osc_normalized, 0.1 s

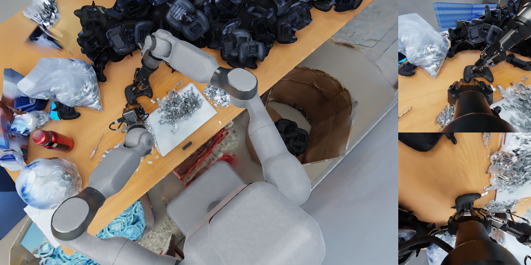R 683 -59 753, 7 63 -78, -94 30 15, 23. L 656 -19 742, 73 -25 -64, -33 -95 0, 30. Camera 173 -7 1906, 15 -13 -98, -65 -76 0

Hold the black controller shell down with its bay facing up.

[-0.004, -0.006, 0.028, 0.000, 0.000, 0.000, 0.45, -0.005, -0.004, -0.003, 0.000, 0.000, -0.004, 0.54]
